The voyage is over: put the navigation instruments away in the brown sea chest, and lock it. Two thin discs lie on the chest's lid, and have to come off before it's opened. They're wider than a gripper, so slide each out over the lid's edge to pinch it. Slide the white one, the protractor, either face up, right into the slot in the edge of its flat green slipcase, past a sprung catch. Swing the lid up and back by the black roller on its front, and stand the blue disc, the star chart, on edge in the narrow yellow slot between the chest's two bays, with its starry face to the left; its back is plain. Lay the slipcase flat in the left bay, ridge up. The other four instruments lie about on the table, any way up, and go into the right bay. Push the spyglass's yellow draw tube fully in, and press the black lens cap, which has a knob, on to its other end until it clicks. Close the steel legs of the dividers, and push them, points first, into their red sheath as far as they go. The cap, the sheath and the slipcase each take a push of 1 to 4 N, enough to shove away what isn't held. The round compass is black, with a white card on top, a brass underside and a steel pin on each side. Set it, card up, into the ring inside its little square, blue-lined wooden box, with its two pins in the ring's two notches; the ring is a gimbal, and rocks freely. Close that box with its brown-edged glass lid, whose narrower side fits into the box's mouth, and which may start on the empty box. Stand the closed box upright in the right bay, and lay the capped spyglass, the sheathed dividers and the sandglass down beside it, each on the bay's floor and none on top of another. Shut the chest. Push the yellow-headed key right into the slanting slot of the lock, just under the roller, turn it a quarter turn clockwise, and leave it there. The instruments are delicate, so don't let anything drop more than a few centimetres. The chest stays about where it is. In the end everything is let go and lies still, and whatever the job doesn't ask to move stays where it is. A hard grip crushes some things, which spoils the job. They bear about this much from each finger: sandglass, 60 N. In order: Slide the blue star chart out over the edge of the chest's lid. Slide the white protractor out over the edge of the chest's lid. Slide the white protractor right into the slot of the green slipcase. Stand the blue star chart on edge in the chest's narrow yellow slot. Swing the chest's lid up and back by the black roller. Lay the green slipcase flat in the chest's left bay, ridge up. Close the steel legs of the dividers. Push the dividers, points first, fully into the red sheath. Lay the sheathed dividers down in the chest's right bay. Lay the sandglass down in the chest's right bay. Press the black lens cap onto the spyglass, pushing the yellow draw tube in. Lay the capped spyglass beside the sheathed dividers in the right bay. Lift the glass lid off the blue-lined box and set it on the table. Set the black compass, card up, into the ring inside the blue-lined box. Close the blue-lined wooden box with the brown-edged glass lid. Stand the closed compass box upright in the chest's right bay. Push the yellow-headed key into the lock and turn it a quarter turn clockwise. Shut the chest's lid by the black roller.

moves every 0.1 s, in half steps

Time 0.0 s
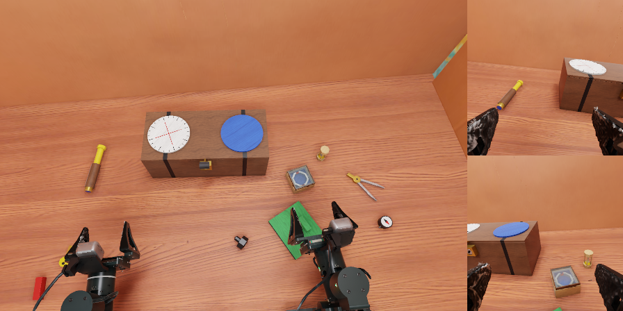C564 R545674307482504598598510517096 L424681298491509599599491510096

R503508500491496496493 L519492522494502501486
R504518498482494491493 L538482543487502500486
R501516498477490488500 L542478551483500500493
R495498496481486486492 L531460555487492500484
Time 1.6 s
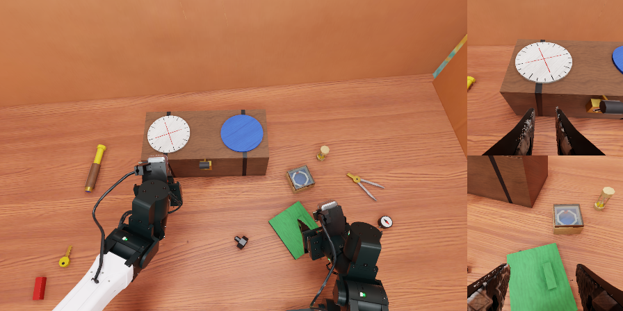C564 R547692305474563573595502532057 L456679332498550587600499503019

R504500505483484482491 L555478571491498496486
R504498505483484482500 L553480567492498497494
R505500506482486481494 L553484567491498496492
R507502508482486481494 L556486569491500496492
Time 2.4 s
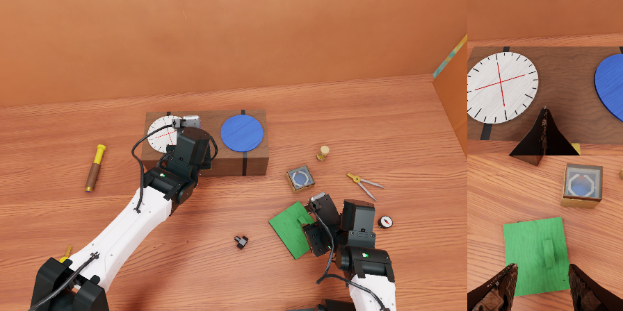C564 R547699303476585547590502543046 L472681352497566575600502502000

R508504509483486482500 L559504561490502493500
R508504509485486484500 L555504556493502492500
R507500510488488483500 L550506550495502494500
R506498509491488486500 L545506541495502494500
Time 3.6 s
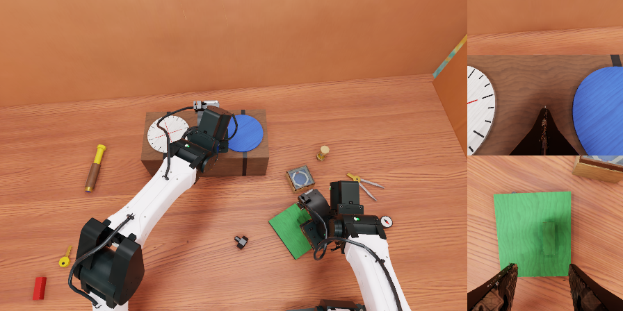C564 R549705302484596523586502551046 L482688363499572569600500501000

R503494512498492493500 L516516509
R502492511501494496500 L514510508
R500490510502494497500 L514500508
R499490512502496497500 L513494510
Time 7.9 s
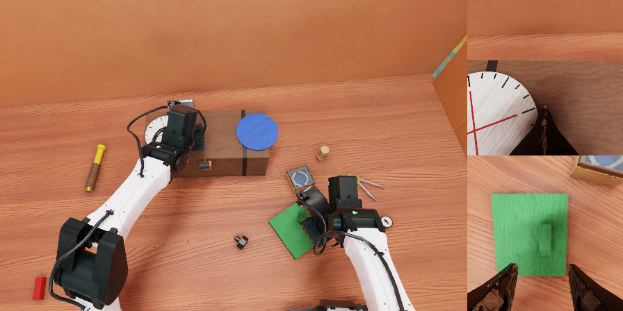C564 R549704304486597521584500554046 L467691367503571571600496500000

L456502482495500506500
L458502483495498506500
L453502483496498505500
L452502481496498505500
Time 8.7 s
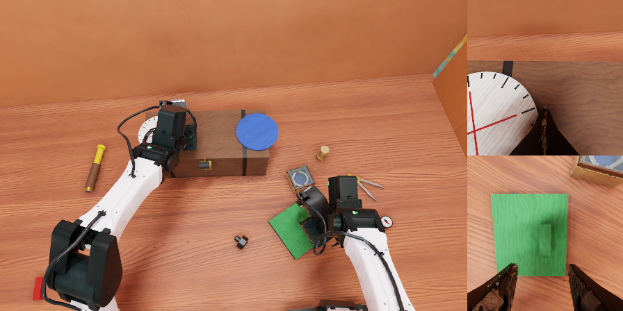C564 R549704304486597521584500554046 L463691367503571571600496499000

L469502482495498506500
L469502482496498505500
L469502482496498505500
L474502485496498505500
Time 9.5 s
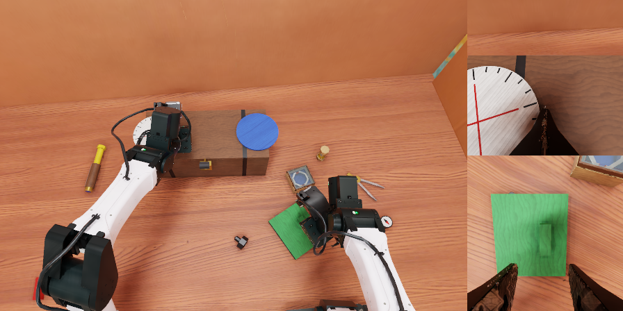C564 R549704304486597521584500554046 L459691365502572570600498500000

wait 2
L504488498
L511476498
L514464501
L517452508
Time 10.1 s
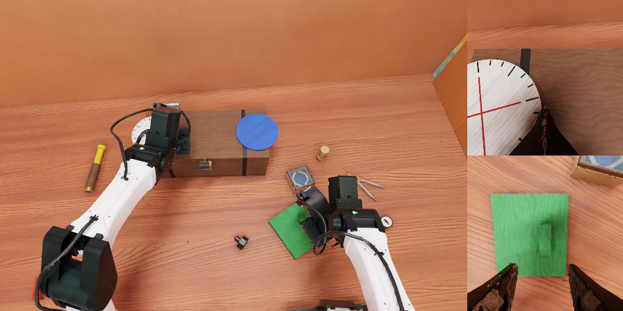C564 R549704304486597521584500554046 L457691363499575566600501501000

L493440510510498483514
L470426510517494468506
L473428510517496468500
L462432504518494459500
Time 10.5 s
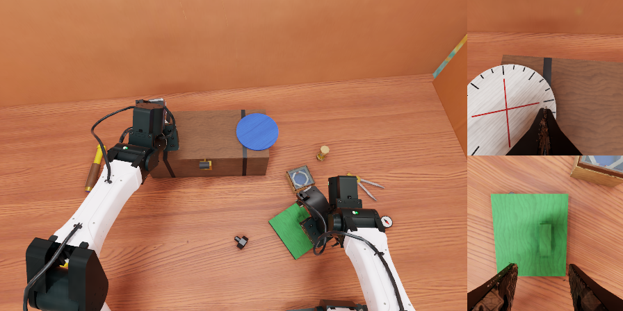C564 R549704304486597521584500554046 L450684363501572569600493506002

L467444498516498452505
L463454493515500444507
L465450494515500439506
L476452492517504438505
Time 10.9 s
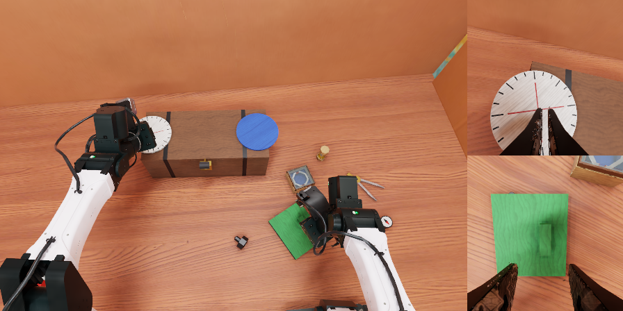C564 R549704304486597521584500554046 L440680362510567573596473511008

L484456491515506436500
L487462490515508436505
L490464490513510435500
L491466488512512437506
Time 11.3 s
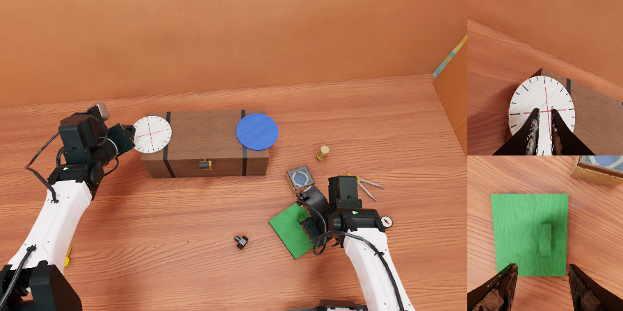C564 R549704304486597521584500554046 L432677360525557578584447512014

L494466488512514437505
L495466486514516438506
L496470485512518437500
L498478483509520437506
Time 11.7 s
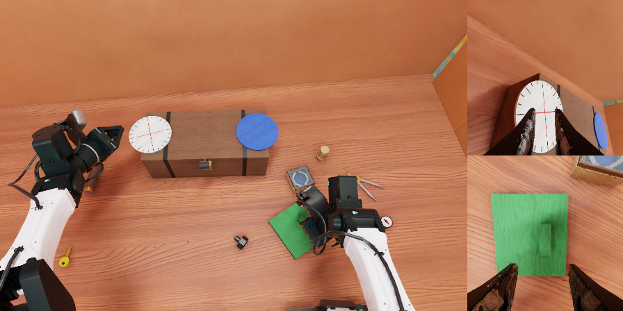C564 R549704304486597521584500554046 L425674358540541582564423507023

L500486483507522438505
L503504482504528438507
L504522481498530436505
L508538479492534437505
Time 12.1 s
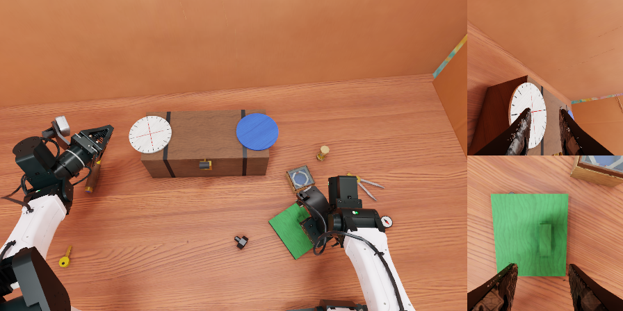C564 R549704304486597521584500554046 L420672357553522582542409497031

L512540477491538438500
L521548476489542442500
L526560472485546444500
L537566473480544453500
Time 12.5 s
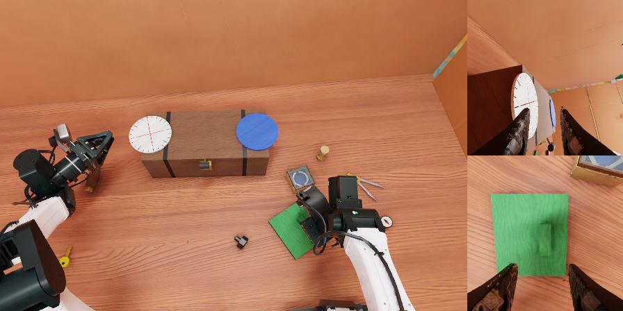C564 R549704304486597521584500554046 L420676355566506575522403489033

L541562475477538463500
L540550480480532473500
L535538486487526480500
L533536489489522484500
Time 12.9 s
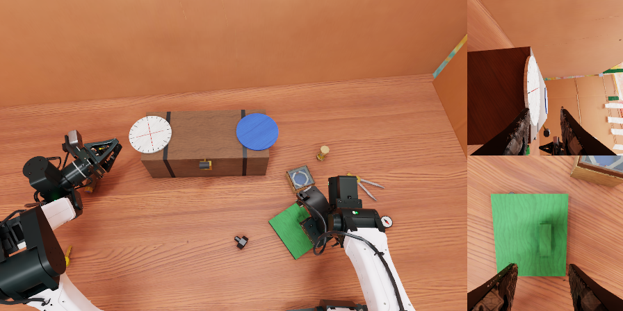C564 R549704304486597521584500554046 L422683353575501566506400494033

L530534490490520487500
L532532491490520490500
L533532492492520491500
L532530494494520491500
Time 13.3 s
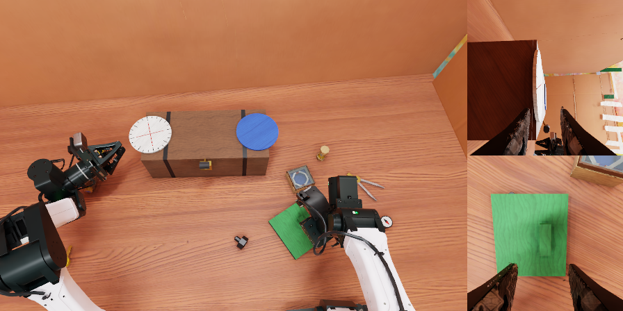C564 R549704304486597521584500554046 L424685352577499563502400496033

L529528494494518491500
L526524495493516492500
L524518495494514495500
L522514497497514498500
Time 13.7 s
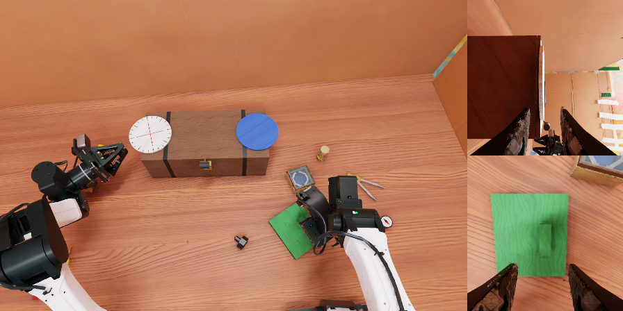C564 R549704304486597521584500554046 L425687352579498562499400498033

L521514498498512499500
L521514498498512499500
L520514497498512499500
L516510499498510499500
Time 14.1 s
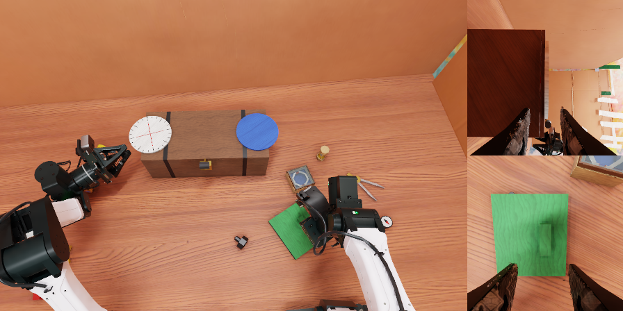C564 R549704304486597521584500554046 L426689351581499559498400500033

L507502500500506500500
L502494504
L500494503
hold
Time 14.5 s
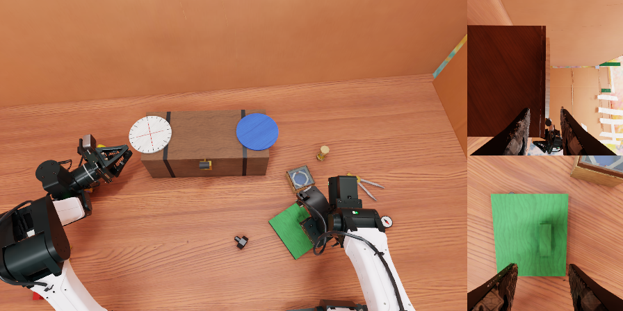C564 R549704304486597521584500554046 L427689351582498558498400499033

hold
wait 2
R495524506 L506498509
R492544511 L514498515
R490558507 L517498518
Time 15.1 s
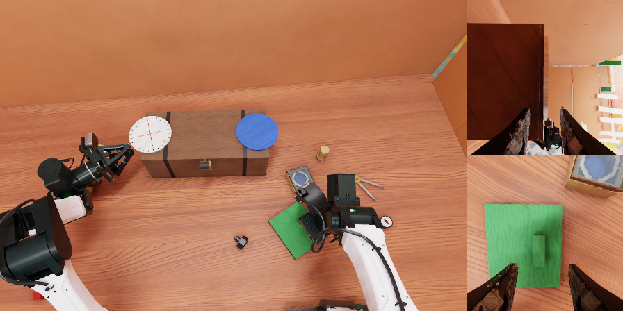C564 R549707308486596524584498554046 L429688352583498556498400499033

R491552486493500500500 L509502514
R494544485494502501500 L504504515
R494540491 L501504516
R493542490 L502504517
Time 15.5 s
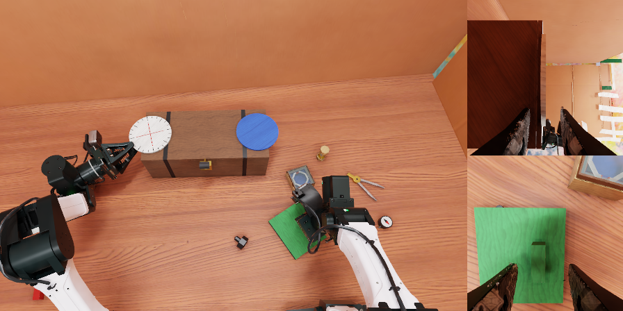C564 R548711309486596525584498555046 L431688353583498555499400499033

R492542484493502500500 L504504515
R494536485493502500500 L501506516
R496534485493502500500 L499506514
R496534485 L499506514
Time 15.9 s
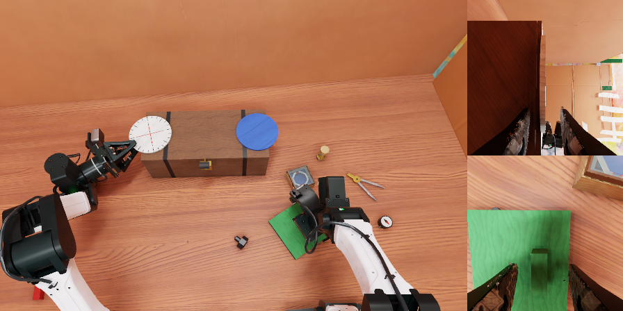C564 R547715310486596524584499554046 L432687354584498555499400499033

R496534485 L499504512
R498530483 L499504512
R499524482 L496506509
R499518482 L496504509
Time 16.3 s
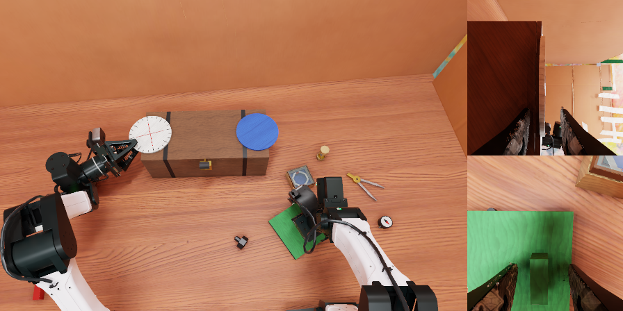C564 R547717310485596524584499554046 L433687355583498555499400499033

R499516482 L494506508
R499516482 L494506508
R501512486 L495504506
R500508493 L496502505
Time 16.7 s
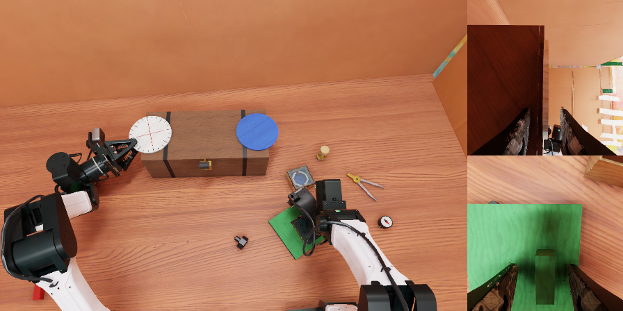C564 R546719308485596522584501554046 L433688355582498557498400500033

R501504498
hold
hold
hold
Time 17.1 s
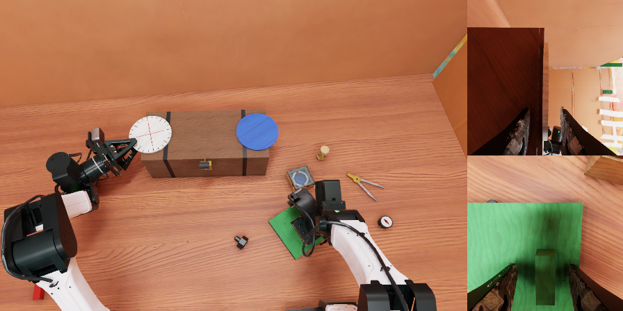C564 R547719308486597522584500554046 L432688356582498557499400499033

hold
R500500500501500498460 L501500498502502501467
R500500500501500498460 L501500498502502501467
R500500500500500500479 L501500498502502501490
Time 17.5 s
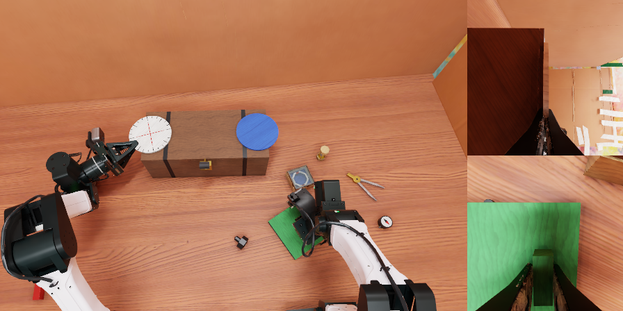C564 R547719308487597522584499554016 L432688356582499557499400499004

R500500497502500501485
R498500499502500501485
R500500497500500500485
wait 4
R502458501503500500490 L501472498503500500497
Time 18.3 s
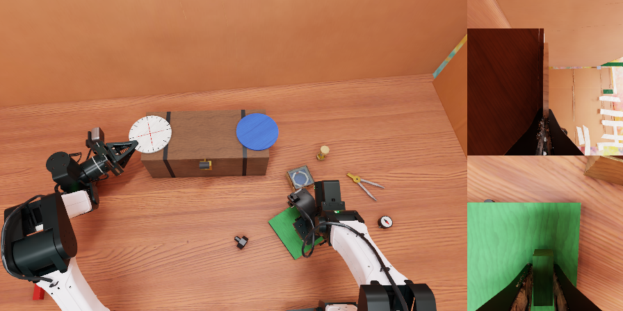C564 R547719307487597521584500554016 L432688356582499557499400499004

R502418504506500502490 L498444499
R507380525514500501490 L512422487506498502497
R510358557528500503490 L523400475511496506497
R521372563525496506490 L544402458516494509497
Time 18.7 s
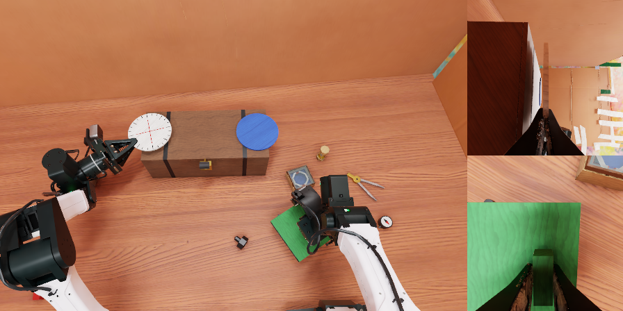C564 R548705306487597521585500553016 L434681354582499557499400499004

R530394557520494510490 L557420447516490509497
R531410555519488512490 L561442441513488510497
R518434546516486509490 L539462461510488507497
R513436547516484512490 L536464462510486510497
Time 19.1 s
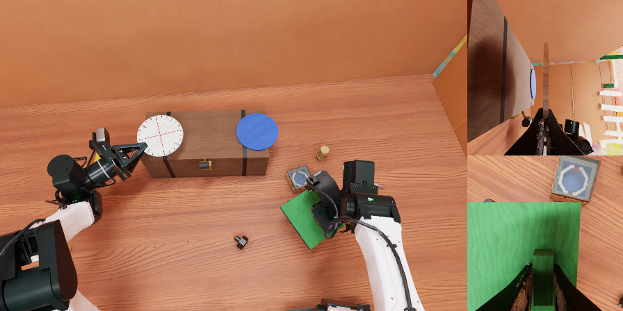C564 R553694311483595526585501553016 L444674346581500558503400495004

R511432548515482516490 L542468454510484510497
R515418561518482519490 L557464440513484512497
R507434550516484515490 L538466459514486511497
R498436553520482517490 L534472461513486512497
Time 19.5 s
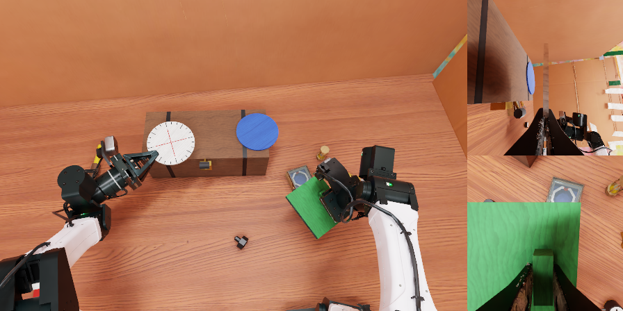C564 R555686316475593528582505557016 L453671339579502561508401492004

R491436556519480522490 L538480456510484513497
R491426566521480523490 L554478441511484516497
R491440553518484519490 L535474459513486512497
R479444552520482520490 L531478461513484512497
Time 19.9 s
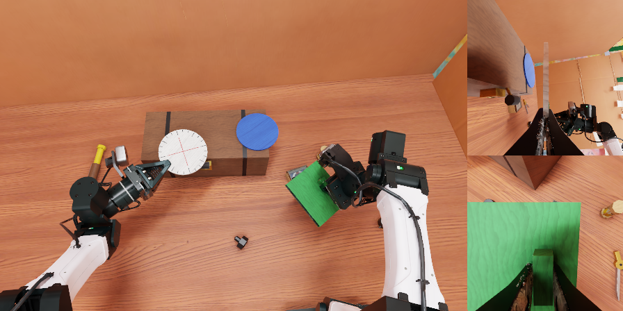C564 R554680323465589530577509563016 L462669331577505564515402489004

R471448553521482523490 L535490456509482514497
R463442563521480526490 L551488441511482516497
R470452547517484520490 L529482461515484514497
R460458547519482522490 L525486463514482515497
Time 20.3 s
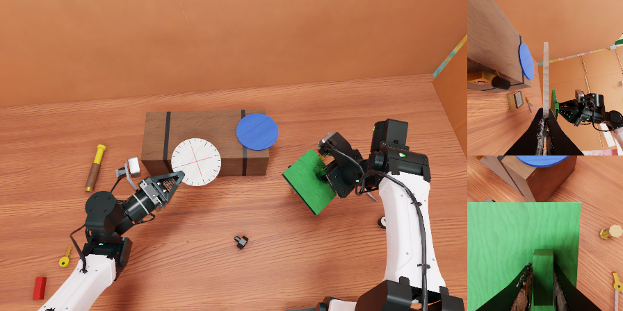C564 R551676329456584532573513567016 L471668324574508566522403487004

R447462548519480524490 L531500458510480517497
R436460559521478526490 L546496442511482518497
R453462547517484520490 L522490464513482512497
R446468542517486520490 L515496469514480515497
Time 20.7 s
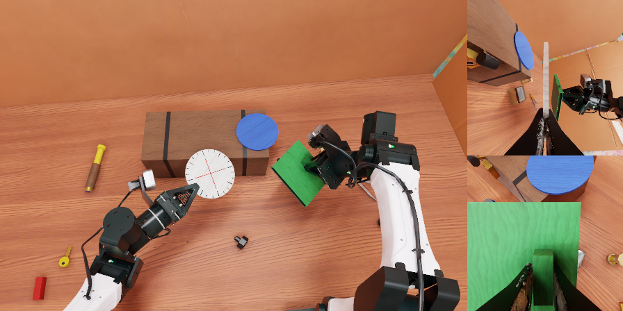C564 R543674335447578533566514574016 L480667316572512569531406484004

R438476543519488522490 L523506462511478518497
R422484544517486525490 L539506447513480520497
R442494524503490522490 L517498468513480512497
R444508515497492520490 L510508473512476514497
